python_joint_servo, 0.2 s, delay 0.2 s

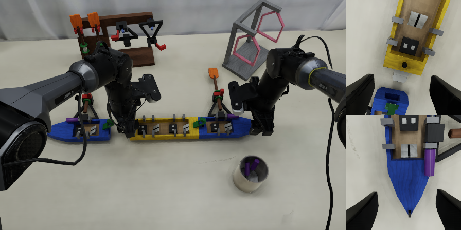R joints 11 115 -77 6 58 -84, 365 -221 67, -3 7 -100, 100 3 -3, 70. L joints -25 121 -87 -1 61 48, 363 108 70, 0 -1 -100, -97 -25 0, 70. Camera -12 7 713, 52 -2 -85, -2 -100 2
right.servo_j([0.194, 2.003, -1.338, 0.098, 1.008, -1.472])
right.gripper.move(0.070)
left.servo_j([-0.441, 2.110, -1.517, -0.024, 1.056, 0.835])
left.gripper.move(0.070)

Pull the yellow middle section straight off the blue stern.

right.servo_j([0.199, 2.008, -1.345, 0.115, 0.991, -1.479])
left.servo_j([-0.474, 2.153, -1.565, -0.022, 1.069, 1.029])
left.gripper.move(0.071)
